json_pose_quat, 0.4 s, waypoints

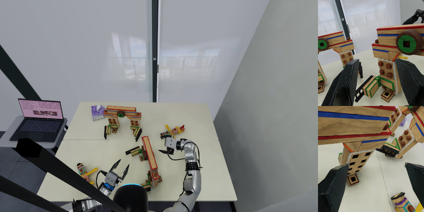R 383 -114 202, 34 85 -41, 91 -18 38, 69. L 264 83 218, 86 -49 13, -47 -87 -18, 46. Camera -62 -68 1000, 68 -4 -73, -3 -100 2
{"right": {"position": [0.383, -0.114, 0.202], "rotation": [0.202, -0.576, -0.609, -0.507], "gripper": 0.069}, "left": {"position": [0.264, 0.083, 0.218], "rotation": [0.124, 0.619, -0.228, 0.741], "gripper": 0.046}}

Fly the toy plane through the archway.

{"right": {"position": [0.383, -0.115, 0.202], "rotation": [0.202, -0.575, -0.610, -0.507], "gripper": 0.070}, "left": {"position": [0.264, 0.161, 0.176], "rotation": [0.020, 0.704, -0.032, 0.710], "gripper": 0.045}}
